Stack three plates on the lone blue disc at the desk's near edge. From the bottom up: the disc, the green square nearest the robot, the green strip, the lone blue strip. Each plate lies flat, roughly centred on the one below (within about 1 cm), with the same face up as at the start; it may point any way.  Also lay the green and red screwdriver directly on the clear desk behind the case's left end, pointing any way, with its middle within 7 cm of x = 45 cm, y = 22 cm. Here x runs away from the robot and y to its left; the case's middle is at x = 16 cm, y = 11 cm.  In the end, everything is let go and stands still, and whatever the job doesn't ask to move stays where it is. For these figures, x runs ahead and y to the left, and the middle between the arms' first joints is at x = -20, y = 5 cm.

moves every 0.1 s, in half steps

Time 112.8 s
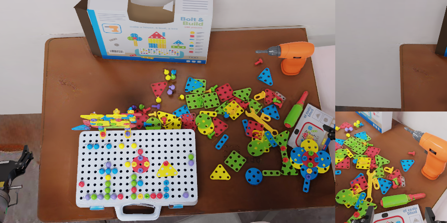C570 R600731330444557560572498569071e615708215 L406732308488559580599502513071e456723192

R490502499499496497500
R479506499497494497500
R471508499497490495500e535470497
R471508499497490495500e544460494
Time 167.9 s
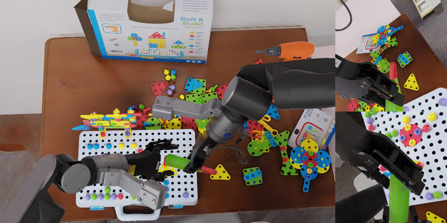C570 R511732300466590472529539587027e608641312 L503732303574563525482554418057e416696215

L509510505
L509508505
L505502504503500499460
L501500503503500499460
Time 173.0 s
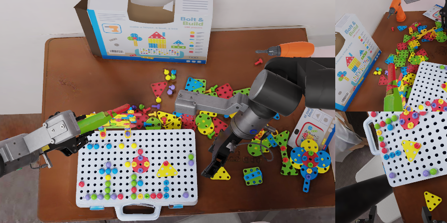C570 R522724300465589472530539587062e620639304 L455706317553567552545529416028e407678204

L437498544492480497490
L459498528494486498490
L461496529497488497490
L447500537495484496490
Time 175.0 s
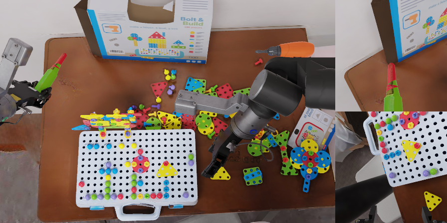C570 R522724300465589472530539587062e620639304 L423730348525577559588508453028e414688228

L510548514495490496490
L504560520495486496490
L510574520493484496490
L508548513494490498490
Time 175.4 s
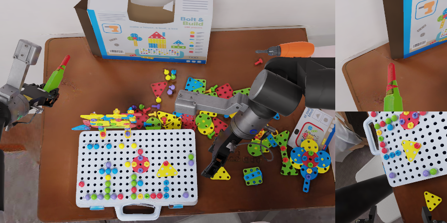C570 R522724300465589472530539587062e620639304 L424742352521579558592505461028e418693233

L511546512495490496490
L504558518494486498490
L511574518491484495490
L509546511495490496490
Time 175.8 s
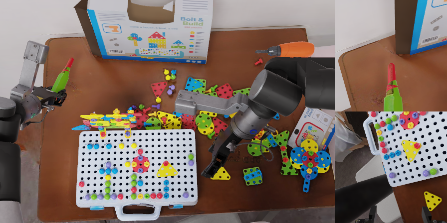C570 R522724300465589472530539587062e620639304 L426753355517581557595502469028e424697237

L505542510497492497490
L501546511496492499490
L506552508496494499490
L504536506
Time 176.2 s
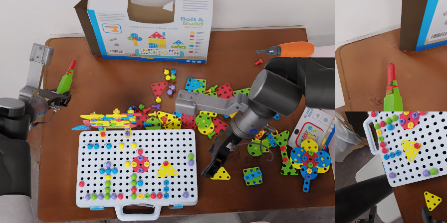C570 R522724300465589472530539587062e620639304 L426761357515582556596500474028e427699240

L503530503498498499490
L499526502
L500524500
L500520500
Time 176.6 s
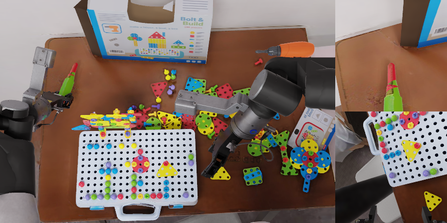C570 R522724300465589472530539587062e620639304 L426766357515582555597500474028e429700241

L500518500
L500512500
L500514500
L500516500
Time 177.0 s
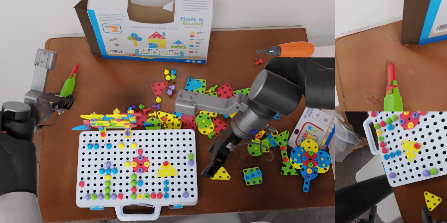C570 R522724300465589472530539587062e620639304 L426768358515582555597500474028e430701242

L500514500
L500508500
hold
hold
hold
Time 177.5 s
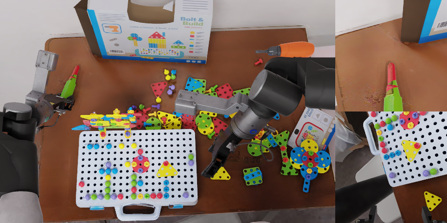C570 R522724300465589472530539587062e620639304 L426770358515582555597500474028e430701242

L498500499500498500522
L498500499500498500522
L502500501500500500517
L502500501500500500505
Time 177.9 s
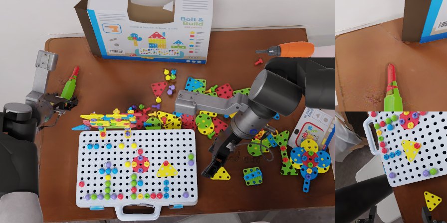C570 R522724300465589472530539587062e620639304 L426770357514582555597500475048e431701242

hold
hold
hold
L500486500
L500474500
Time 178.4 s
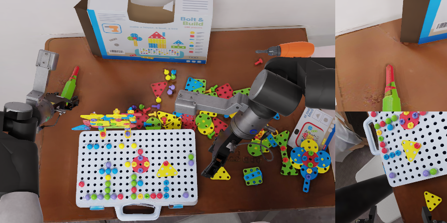C570 R522724300465589472530539587062e620639304 L427768357514582555597500475050e430701241

L494448492
L492428487
L489420477
L490424467
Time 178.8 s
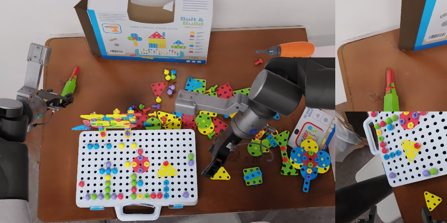C570 R522724300465589472530539587062e620639304 L426755354514582555597500475050e425699237

L489446471
L492464478
L497486489
L499496496
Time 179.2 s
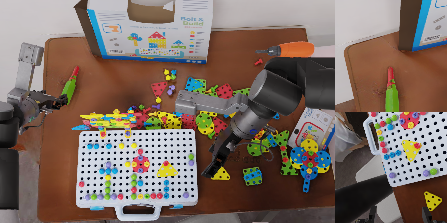C570 R522724300465589472530539587062e620639304 L424748351514582556597500475050e422698233

hold
hold
hold
hold
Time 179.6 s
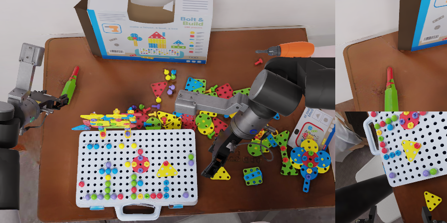C570 R522724300465589472530539587062e620639304 L425748350514582555597500475050e422698233

hold
hold
hold
hold
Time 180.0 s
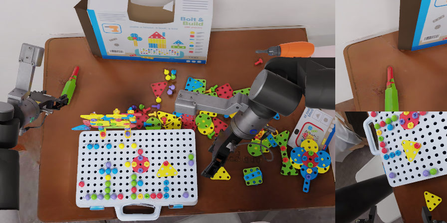C570 R522724300465589472530539587062e620639304 L425748350514582555597500475050e422698233

hold
hold
hold
hold
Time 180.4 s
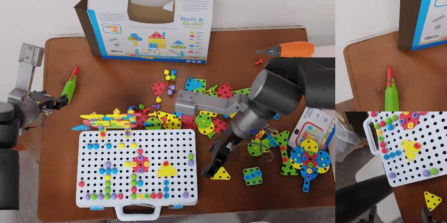C570 R522724300465589472530539587062e620639304 L425748350514582555597500475050e422698233

done
